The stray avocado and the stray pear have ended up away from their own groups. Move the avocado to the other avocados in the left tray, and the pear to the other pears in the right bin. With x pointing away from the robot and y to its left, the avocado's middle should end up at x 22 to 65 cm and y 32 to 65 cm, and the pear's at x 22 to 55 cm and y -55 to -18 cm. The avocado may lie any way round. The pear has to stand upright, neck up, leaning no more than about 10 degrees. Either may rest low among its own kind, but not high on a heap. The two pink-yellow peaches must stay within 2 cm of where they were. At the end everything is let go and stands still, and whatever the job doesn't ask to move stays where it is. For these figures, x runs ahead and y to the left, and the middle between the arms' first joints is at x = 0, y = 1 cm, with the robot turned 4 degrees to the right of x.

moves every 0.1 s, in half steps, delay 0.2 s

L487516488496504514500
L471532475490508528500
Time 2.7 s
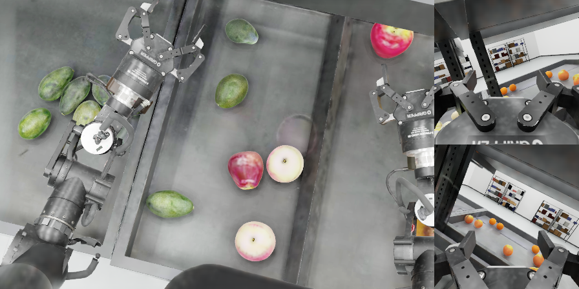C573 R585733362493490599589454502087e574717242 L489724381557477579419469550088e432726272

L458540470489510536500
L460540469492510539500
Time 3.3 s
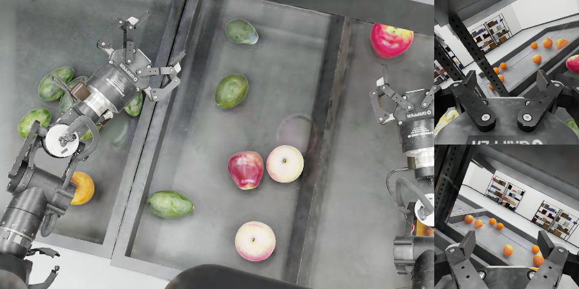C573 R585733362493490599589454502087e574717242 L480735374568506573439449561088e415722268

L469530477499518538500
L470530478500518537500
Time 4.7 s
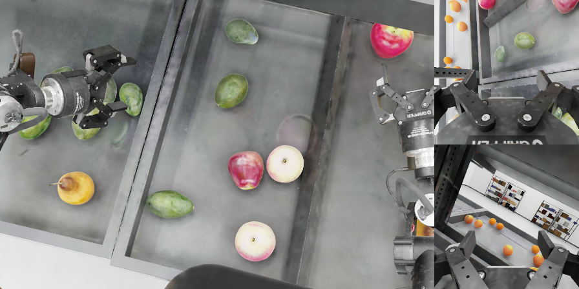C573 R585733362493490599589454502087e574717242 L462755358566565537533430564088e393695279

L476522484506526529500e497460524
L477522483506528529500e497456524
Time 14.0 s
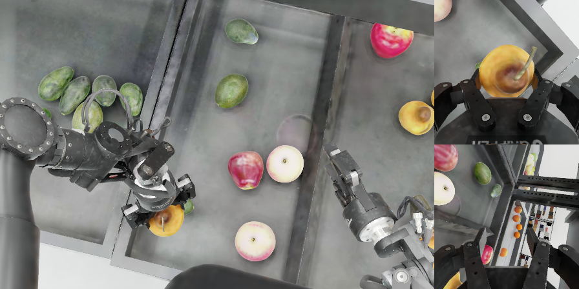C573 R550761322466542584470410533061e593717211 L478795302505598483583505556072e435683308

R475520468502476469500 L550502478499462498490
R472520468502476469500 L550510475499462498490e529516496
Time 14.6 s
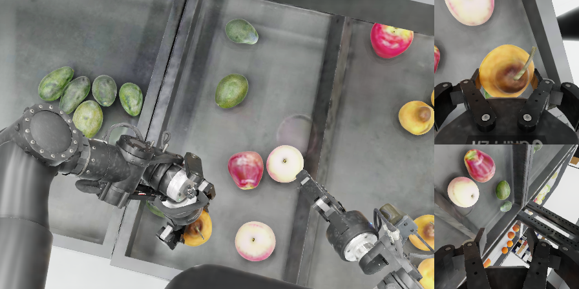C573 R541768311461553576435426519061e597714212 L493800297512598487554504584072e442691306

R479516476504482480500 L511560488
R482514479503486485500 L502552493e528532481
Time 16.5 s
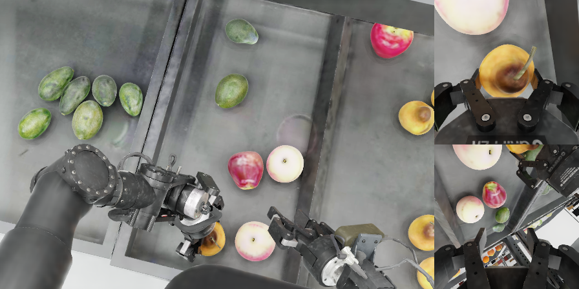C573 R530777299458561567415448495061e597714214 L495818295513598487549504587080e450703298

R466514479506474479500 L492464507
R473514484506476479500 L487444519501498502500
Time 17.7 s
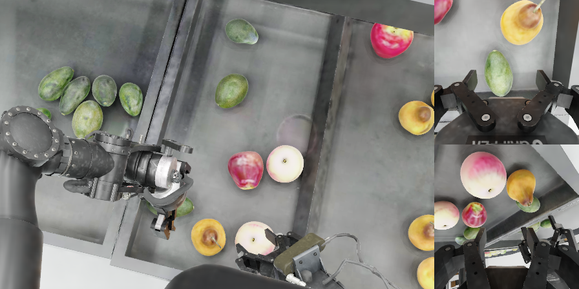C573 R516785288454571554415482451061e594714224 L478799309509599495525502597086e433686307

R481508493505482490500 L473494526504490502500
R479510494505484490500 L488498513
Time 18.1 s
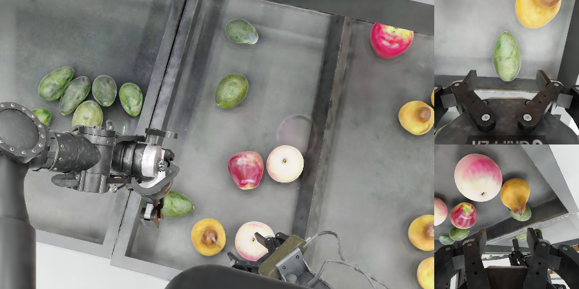C573 R512788286453573550422492438061e592714228 L474798313509600497519501598086e431685307

R482510500505488493500 L502496506
R486510502502492496500 L505498503
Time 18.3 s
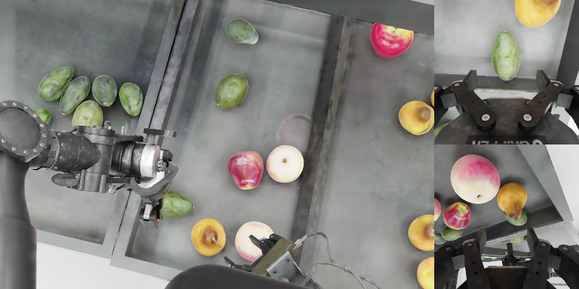C573 R510789285453574548425495434061e591715229 L473798313508600497519501598086e431684308

R486510502500494497500
R489510502502494496500
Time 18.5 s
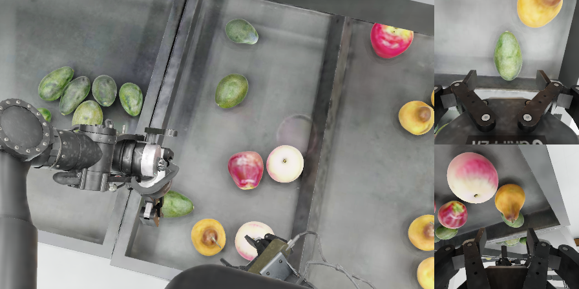C573 R508790285453574547427497432061e590715231 L474798314509600498520500598086e432683308

R487510501502494496500 Le515486505
R487510501502494496500e491494523 Le518484506
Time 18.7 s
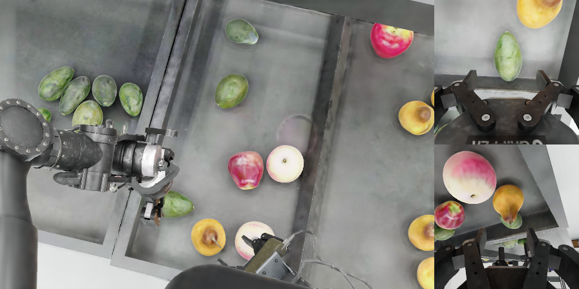C573 R507792285453575547428498430061e588716232 L474798313509600497519501598086e433683308

R489508502503494497500e493492525 L502498506
R495502507
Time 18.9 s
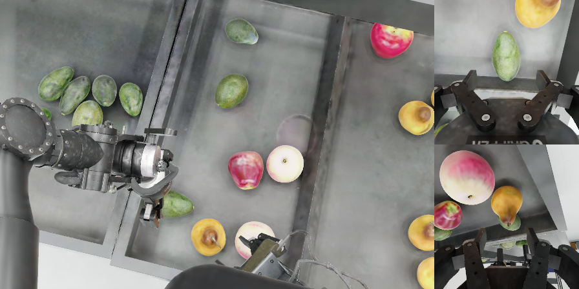C573 R506793284453575546429499429061e588715233 L474798313509600498520500598086e433682308

R500498506
hold
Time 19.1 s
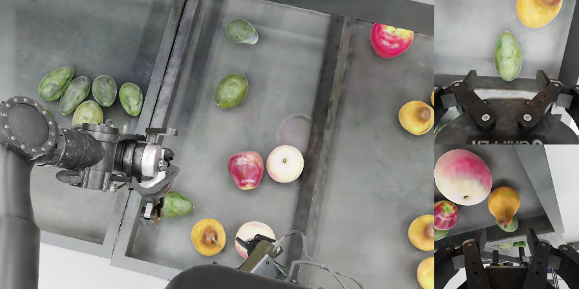C573 R505793285452575546430500428061e587715235 L474798314509600498520500598086e434682308

hold
hold
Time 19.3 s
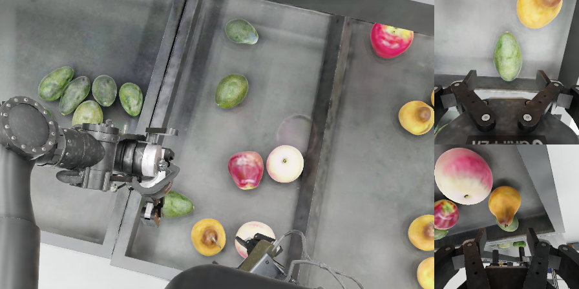C573 R505793285453575546430500428061e587715235 L474798314509600498520500598086e434682308

hold
hold
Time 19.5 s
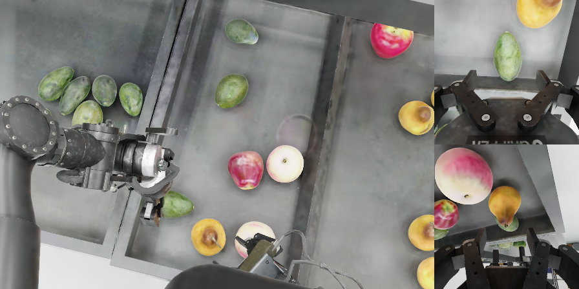C573 R505793285453575546430500428061e587715235 L474798314509600498520500598086e434682308

hold
hold
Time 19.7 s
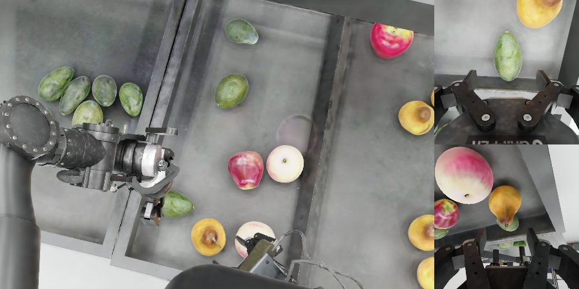C573 R505793285453575546430500428061e586715235 L474798314509600498520500598086e435682308

R491516508500506500500 L500526500
R480532517500510500500 L502552499
R470540518498512501500 L501568492
R472534516498510501500 L502564487
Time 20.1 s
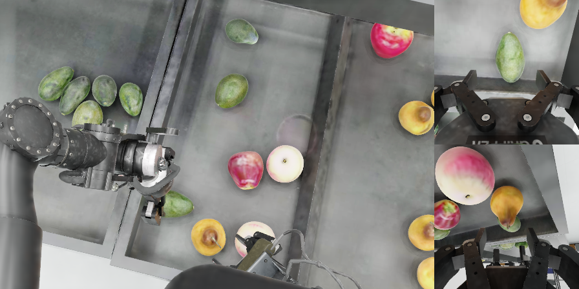C573 R504796287455575548428501431061e584717236 L475802315509600499519499598086e436685308

R476526512498508501500 L502554490
R484522512 L502544490
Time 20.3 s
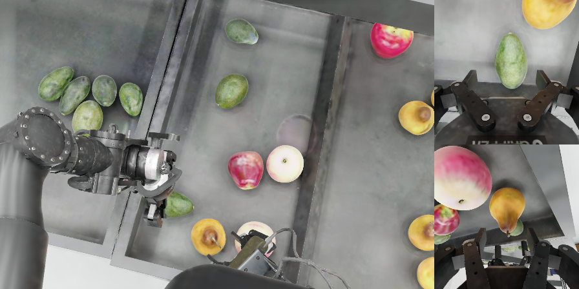C573 R502800289456575549426501433061e579719236 L475809315509600499519499598086e438690306

R487518509 L501536492
R488514508 L501530492
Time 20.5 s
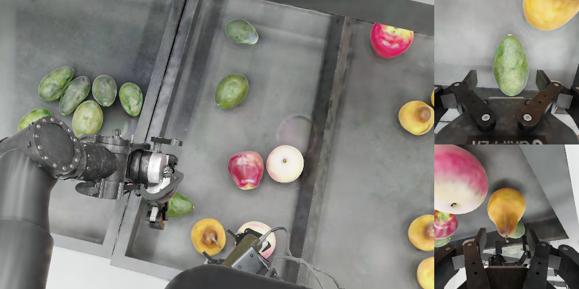C573 R500802290457575550424500435061e576720236 L476814314509600499519499598086e441695304

R490512506 L499524493
R493508504 L499518493
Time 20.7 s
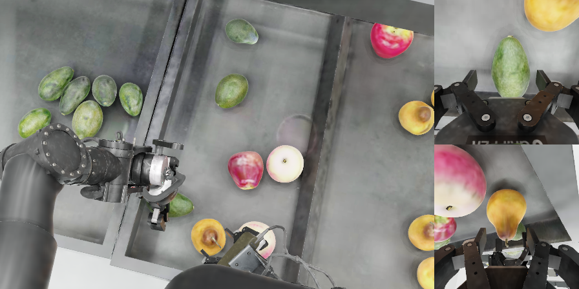C573 R499803291457575550424500435061e574721236 L476816314509600499519500598086e442696303

R494508502 L499516493
R493508504 L498516494
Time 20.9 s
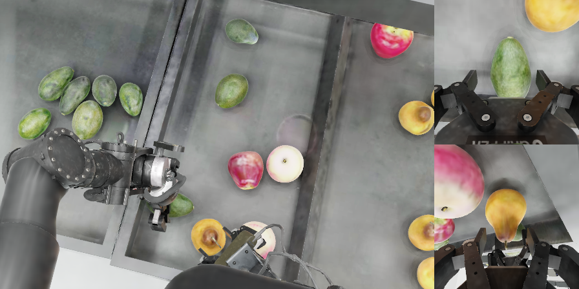C573 R499804292457575550424500435061e573721237 L476817314509600499519500598086e442698303

R494510505e491498511 L498516494
R494510505 L498518494
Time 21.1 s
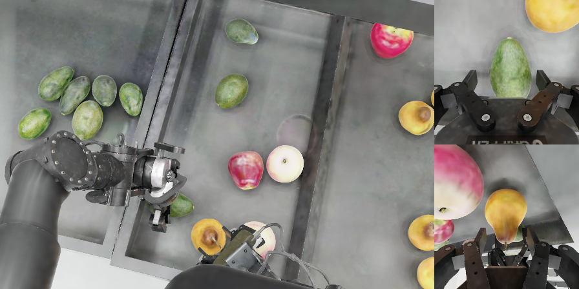C573 R498805292457575550424500435061e572721237 L476819314509600499519500598086e443699302

R497504505 L500512494
R498500501500500500495 L499506493498500501495e492510494
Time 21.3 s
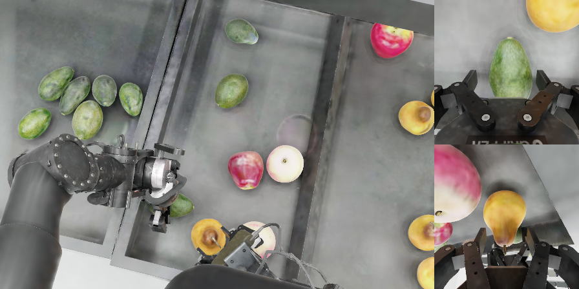C573 R498806292457575550424500435061e571721238 L476820314509600499519500598086e444700301

R499500498500500500495 L499502496500500500495e489508496
R499500498500500500490 L496502495499498498490
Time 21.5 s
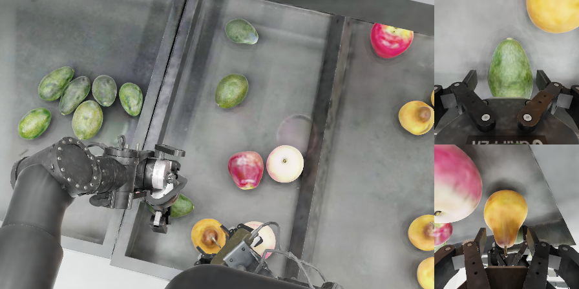C573 R497806293457575550424500435060e571721238 L476821314509600499520500598085e444701301

R500500500500500500490 L495502497498500501490
R500500500500500500490 L497500497498500501490
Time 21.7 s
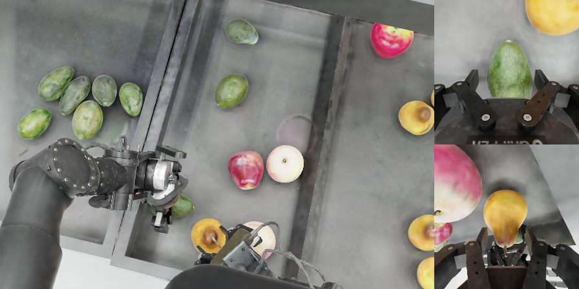C573 R497806293457575550424500435052e571721238 L476821314509600499520500598078e443702300

R500500500500500500490 L499500498500500500490
R500500500500500500490 L499500498500500500490
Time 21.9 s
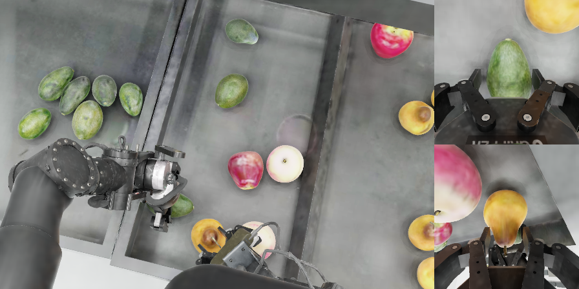C573 R497806293457575550424500435047e571721238 L476821313509600498520500598073e443702300

R500500500500500500490 L498500501500500500490
R500500500500500500490 L498500501500500500490
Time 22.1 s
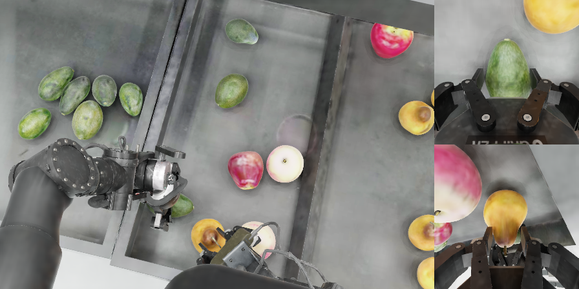C573 R497806293457575550424500435039e571721238 L476821313509600498520500598064e443702300

R500500500500500500490 L498500501500500500490
R500500500500500500490 L500500500500500500490
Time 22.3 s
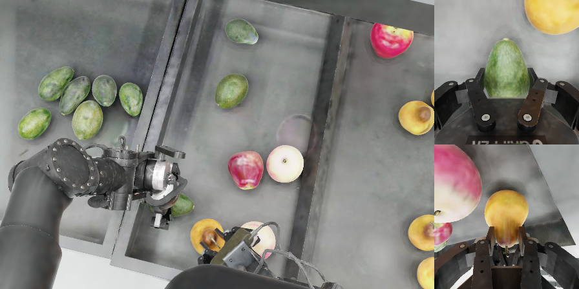C573 R497806293457575550424500435036e571721238 L476821313509600498520500598061e443702300

R500500500500500500490 L499500498500500500490
R500500500500500500495 L499502498500500500490
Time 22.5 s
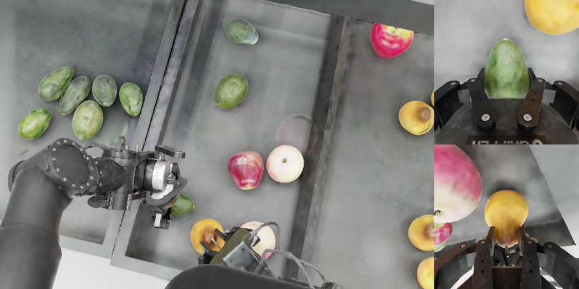C573 R497806293457575550424500435035e571721238 L476821313509600498520500598058e443702300

R500500500500500500495 L500502500500500500495
R500500500500500500495 L499500498500500500495
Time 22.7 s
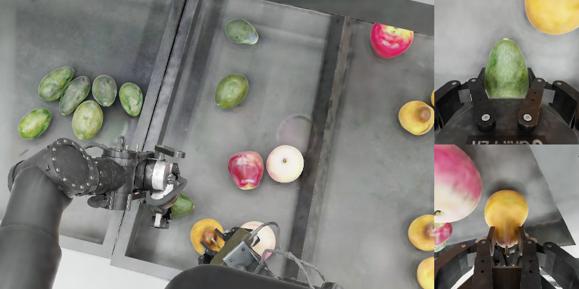C573 R497806293457575550424500435035e571721238 L476821313509600498520500598058e443702300

R500500500500500500505 L499500498500500500495
L499502498500500500505
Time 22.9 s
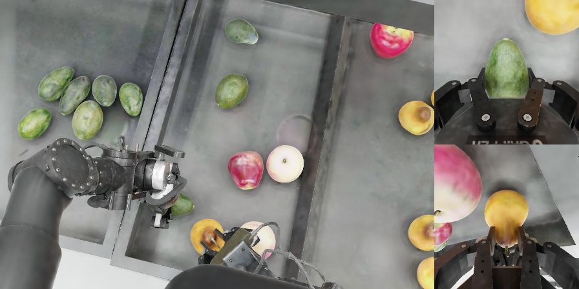C573 R497806293457575550424500435035e571721238 L476821313509600498520500598058e443702300

L500502500
L500500500
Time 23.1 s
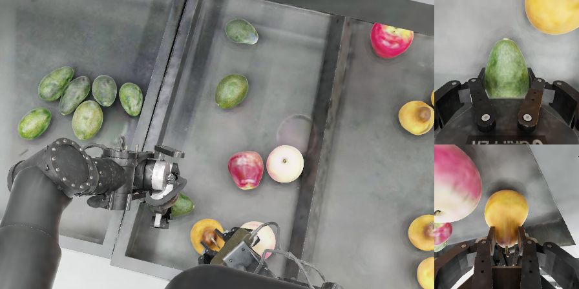C573 R497806293457575550424500435035e571721238 L476821313509600498520500598058e443702300

hold
hold
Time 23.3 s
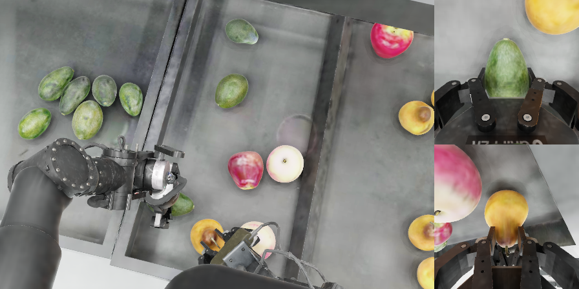C573 R497806293457575550424500435035e571721238 L476821313509600498519500598058e443702300

R500492500 L499478498
R500486500 L499454498
R501478502 L502432506
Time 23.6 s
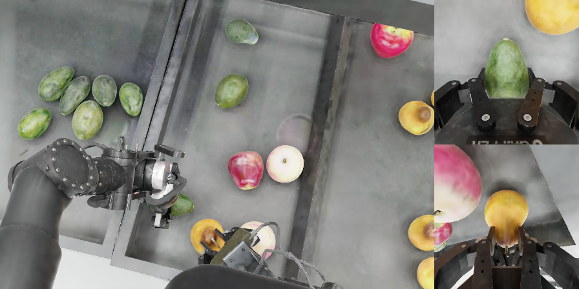C573 R497805292457575550424500435035e571721238 L475819312509600498520501598058e441699302

R503476503 L504428510
R503476503 L504436510
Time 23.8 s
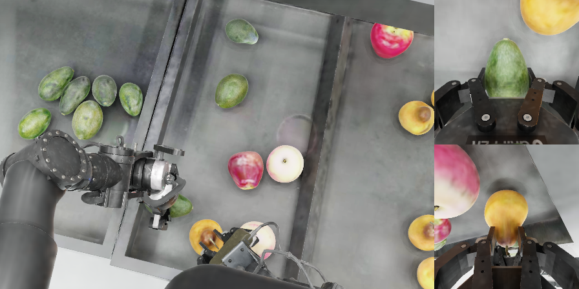C573 R497803292457575550424500435035e572720239 L475812312508600497520501598058e438694304

R504484505 L502454509
R504474505 L502442506
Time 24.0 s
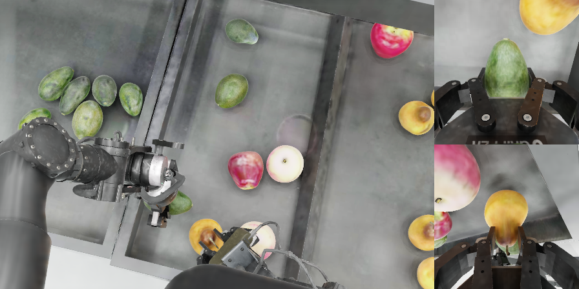C573 R497801292457575550424500435034e573720239 L476808312509600498520501598058e437691306

R504460502 L501422504
R503468503 L502444509
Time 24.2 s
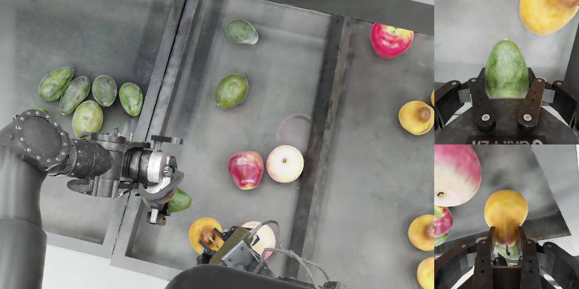C573 R497799292457576550424500435034e575719239 L475803312508600497520501598058e435687307

R503490503 L504478510
R504500502 L503496503
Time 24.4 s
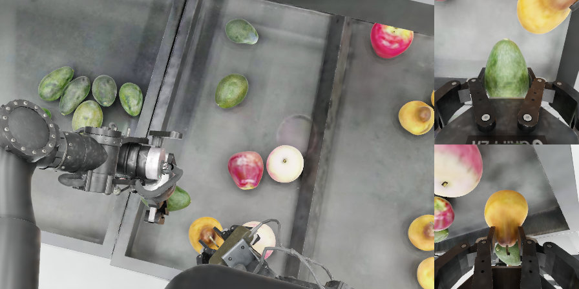C573 R497795292457575550424500435034e576719239 L476796313509600498520500598058e433683308

R503500503
hold
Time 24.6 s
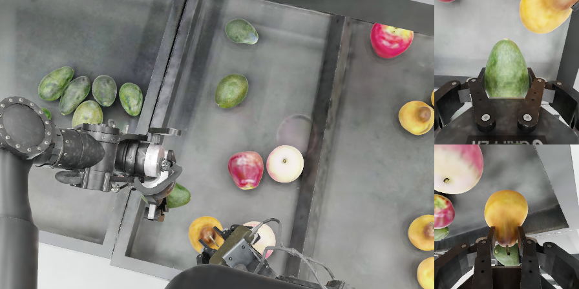C573 R497795292457575550424500435034e576719239 L475796313509600498520500598058e433682308

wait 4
R503472500 L485500505500498500500
R503444500 L471500509500496500500
R515430511501506502500 L458500513500494500500
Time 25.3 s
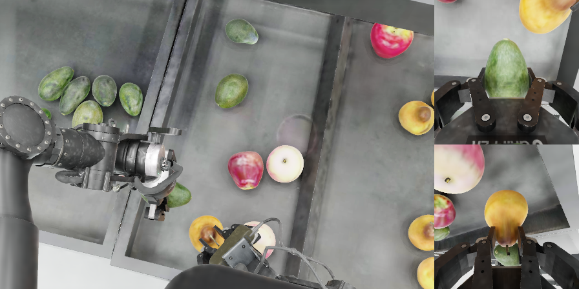C573 R497794292458576550424500435034e577718239 L475796313509600498519500598058e432682308

R531436518501514502500 L453502509498492501500
R534448518500514500500e520504475 L457502505498492501500
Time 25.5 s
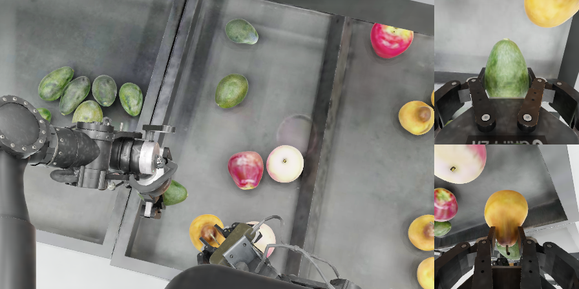C573 R498787293458575550423500436034e580717239 L472796315510600499517500598058e430681308

R544468520500514500500e518508469 L457502508498492501500e484486500
R557488522500518500500 L454502511500492500500e483484499
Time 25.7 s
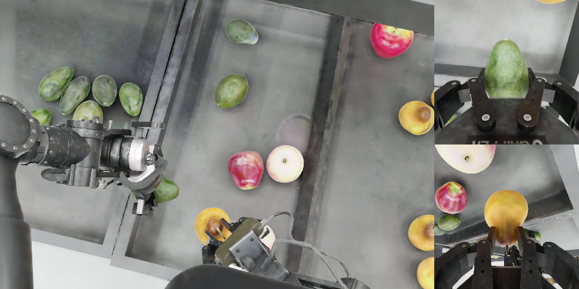C573 R502781296461575553420500440034e582717238 L468796316509600499514500599058e427680308

R563498524499518498500 L455500518501492502500
R563498527500520500500 L455498515501490502500
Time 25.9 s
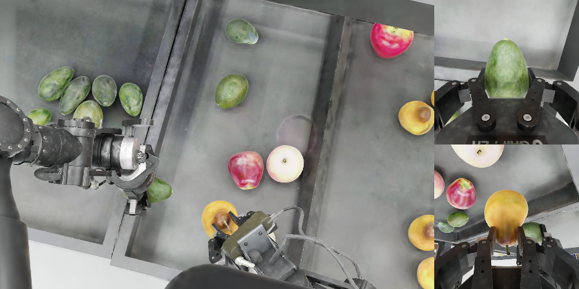C573 R509779299465575556415500447034e584717235 L463796317509600499511500599058e425679308

R566498530500522500500e512506471 L452500512500490500500
R563502527500520500500e507510468 L453502509500490500500
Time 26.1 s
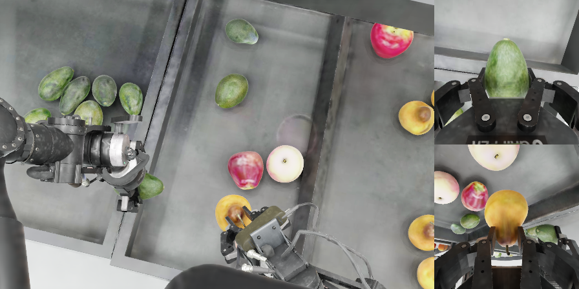C573 R513779302468575558413500451034e586717233 L460796318509600499509500600058e423678307

R561506524498520501500 L453502509498490501500
R566506525497522500500 L451502511498490501500
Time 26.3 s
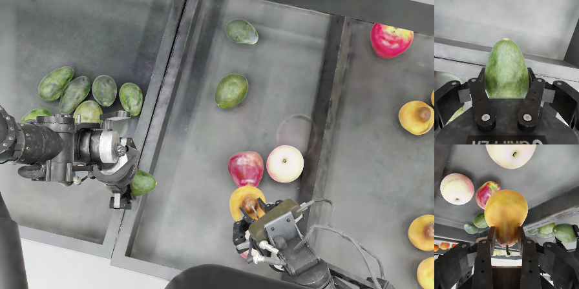C573 R520778305472575561409500458034e587717231 L456796319510600500505500600058e421677307

R563502527499522498500 L452502512500490500500
R563502527500522500500e494512478 L451502511500488500500
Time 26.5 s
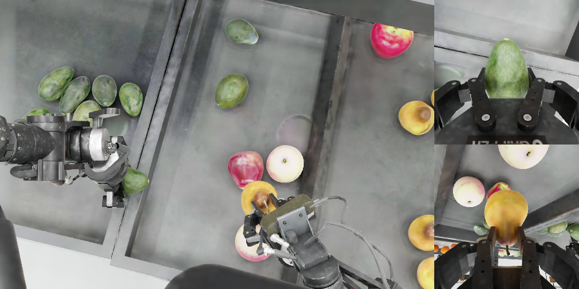C573 R528778309478575562406500467034e588717229 L451796321510600500501500600058e418676306

R565504529500524500500e489516475 L448500510498488501500
R559508523497522500500 L451502511500490503500
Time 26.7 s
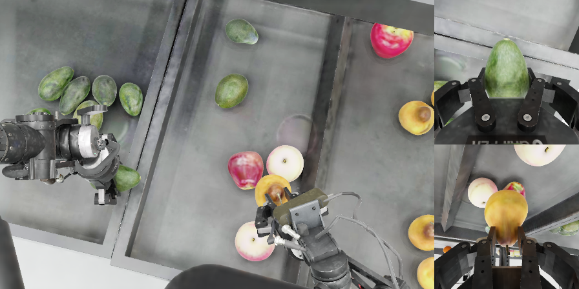C573 R533778312482575564404500472034e588718228 L448796322510599500499500600058e416676305

R555504524498522501500 L452502512500490503500
R562500531500522500500 L451504511500488500500
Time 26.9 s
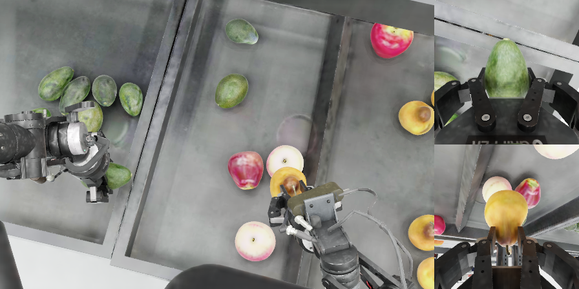C573 R539779314487575565402500480034e587719227 L443795323510600501495500600058e414676304

R557500530500522500500e485512495 L451504511500488500500
R559500531500520500500e482512494 L451512508498490501500
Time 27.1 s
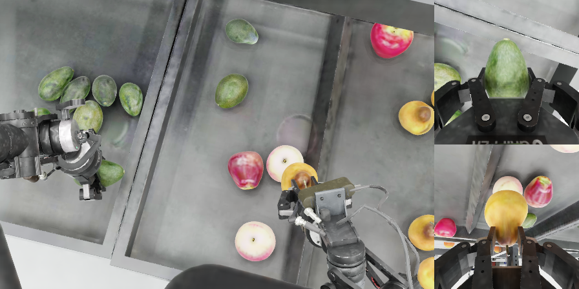C573 R548778318494575566400500490034e586719226 L438796325510600501490500600058e412676303

R555504527498520501500 L454518508498490501500
R556504525500520500500 L456518507498490501500
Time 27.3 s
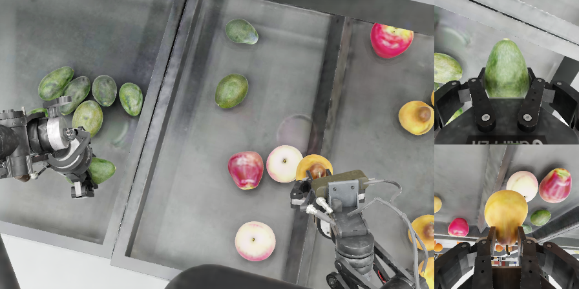C573 R552778321497575566400500496034e585720226 L435796326510599501488500599058e411676303

R557500530500518500500 L461526504498490501500
R561500534500518500500 L464534505498490501500
